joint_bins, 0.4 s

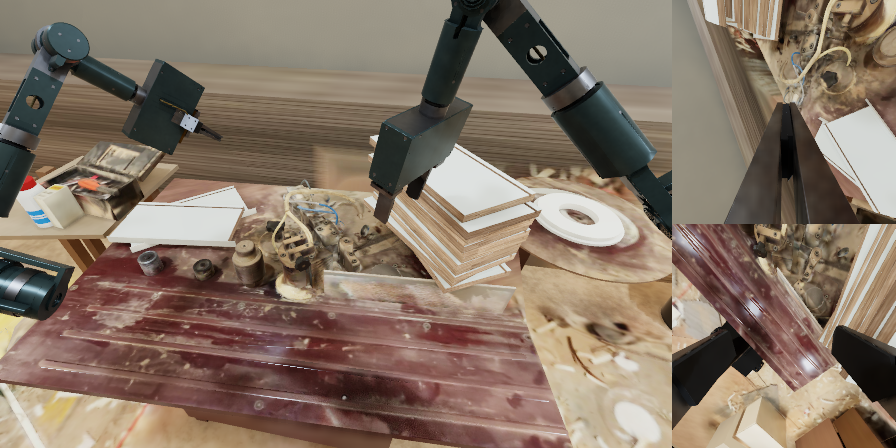R joints -3 85 42 -73 70 119 13, 526 -100 382, 12 13 -99, 73 -69 0, 80. L joints -153 -80 112 -74 -50 86 106, 772 272 381, 48 -55 -69, -50 47 -73, 0. Torso joints 56. Base. Camera 105 -1 684, 77 0 -64, 1 -100 0

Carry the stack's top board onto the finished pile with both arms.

128 128 128 128 128 128 128 255 128 128 128 128 128 128 128 0 128 138 127 120
